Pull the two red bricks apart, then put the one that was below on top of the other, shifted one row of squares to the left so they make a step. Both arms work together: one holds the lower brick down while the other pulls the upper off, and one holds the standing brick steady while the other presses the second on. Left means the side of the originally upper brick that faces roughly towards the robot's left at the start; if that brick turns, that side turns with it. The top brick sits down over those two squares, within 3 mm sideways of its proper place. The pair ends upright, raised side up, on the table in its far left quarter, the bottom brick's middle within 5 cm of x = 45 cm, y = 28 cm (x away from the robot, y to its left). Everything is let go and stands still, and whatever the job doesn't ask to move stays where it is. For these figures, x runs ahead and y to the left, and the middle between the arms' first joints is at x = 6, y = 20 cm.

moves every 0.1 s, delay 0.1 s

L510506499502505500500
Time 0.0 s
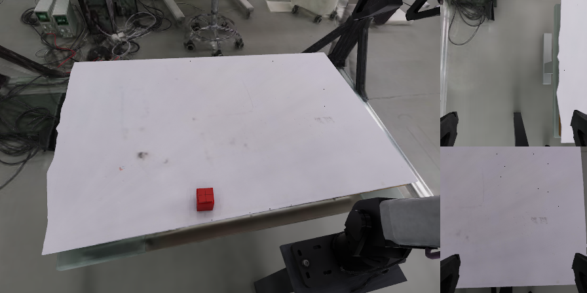C554 R568538341491588547598500518090 L392543307492589544597497522090

L519511498504510501500
L536520495507519501500
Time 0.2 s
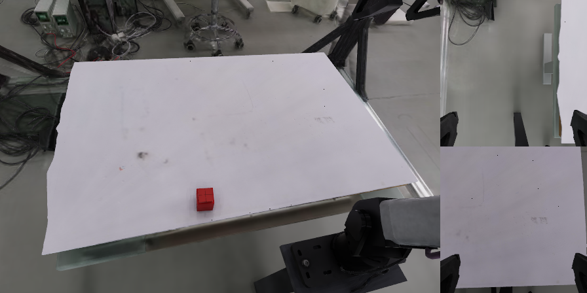C554 R568538341491588547598500518090 L394546306493590543598497521090

L549520496512527502500
L555521498515531501494
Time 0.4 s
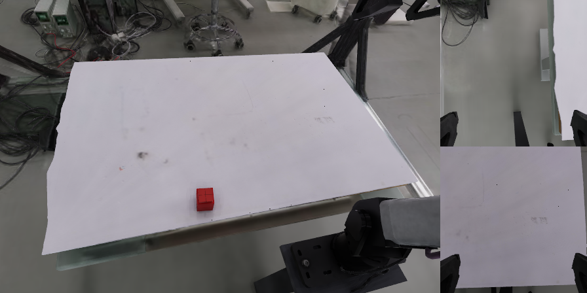C554 R568538341491588547598500518090 L401551304498589546599497510090

L555520501516532500494
L555521503517533499494
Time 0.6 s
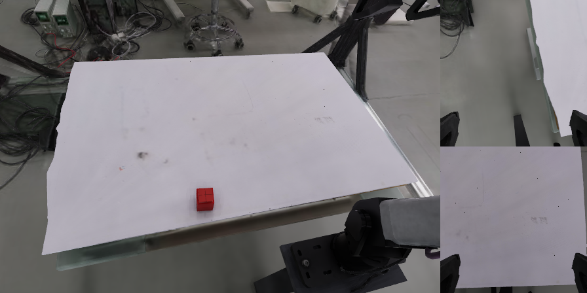C554 R568538341491588547598500518090 L410556302506586551600496494085

L557521504517533498500
L558521503517533497500
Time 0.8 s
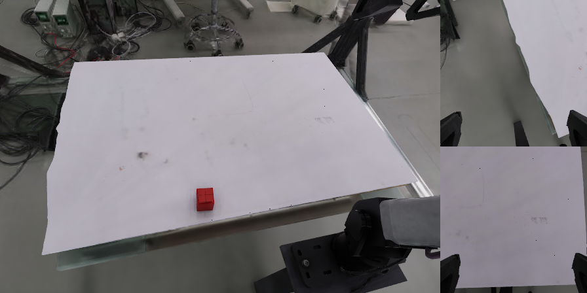C554 R568538341491588547598500518090 L418561301516583554597496478082

L559520503518533496500
L560520503517533494494
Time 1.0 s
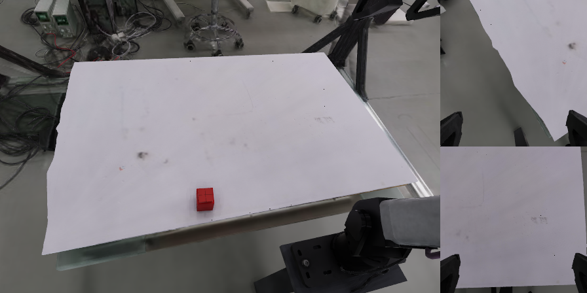C554 R568538341491588547598500518090 L427567300527579555592496462082

L561520502517533493495
L562519502517532491495
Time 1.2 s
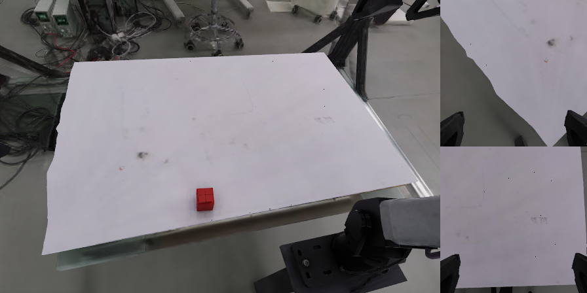C554 R568538341491588547598500518090 L436573298538576553584495447077

L562519502517532490500
L564518502517532489495
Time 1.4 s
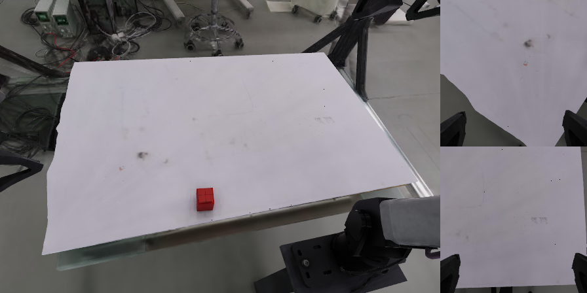C554 R568538341491588547598500518090 L446579297549572549575494434075

L565517503517532488500
L567518503516532486500
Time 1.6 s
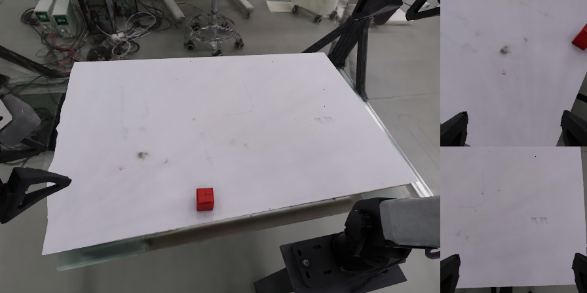C554 R568538341491588547598500518090 L455584296560567543562494422072

L568519503515532485500
L572518503516532483495
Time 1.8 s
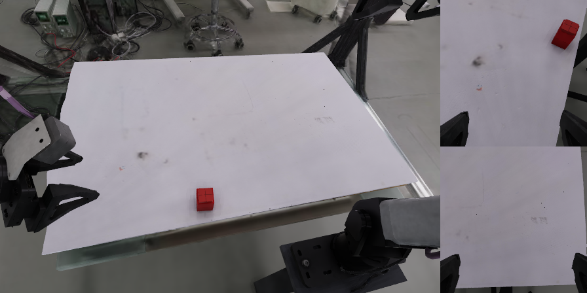C554 R568538341491588547598500518090 L464593294569565532549491414072

L575517504517532481495
L571510506517528481500
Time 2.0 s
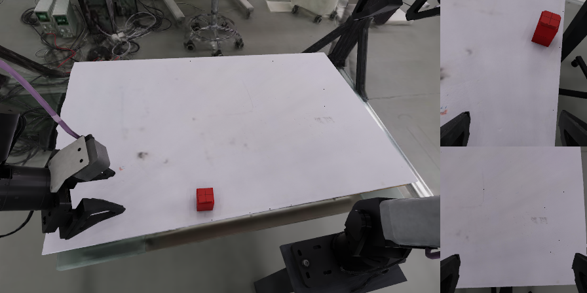C554 R568538341491588547598500518090 L475601292576561521535488407068

L564505507517524481500
L554494511517518482500
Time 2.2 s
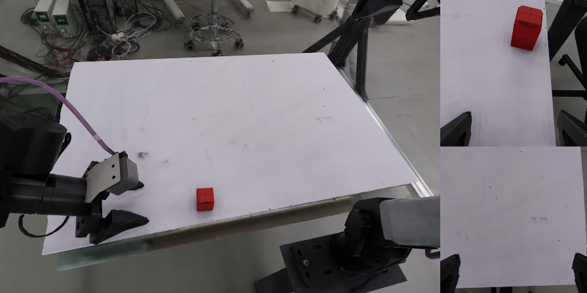C554 R568538341491588547598500518090 L483608291581558511523487404068

L547490513515513484500
L534488510512509488500
